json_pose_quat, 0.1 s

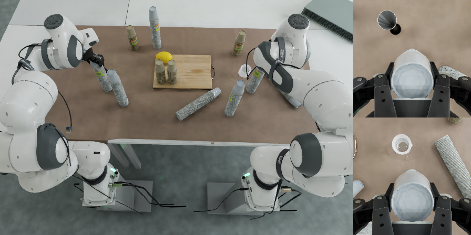R 466 -388 227, 26 0 -97, -1 -100 0, 52. L 454 414 227, 26 -6 -96, -26 -97 -1, 52. Camera -272 -6 1130, 44 2 -90, 3 -100 -1
{"right": {"position": [0.466, -0.388, 0.227], "rotation": [0.000, 0.991, -0.003, 0.131], "gripper": 0.052}, "left": {"position": [0.454, 0.414, 0.227], "rotation": [0.015, 0.982, -0.129, 0.134], "gripper": 0.052}}

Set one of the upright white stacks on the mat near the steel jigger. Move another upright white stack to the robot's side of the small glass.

{"right": {"position": [0.468, -0.388, 0.228], "rotation": [0.003, 0.992, 0.001, 0.129], "gripper": 0.064}, "left": {"gripper": 0.063}}
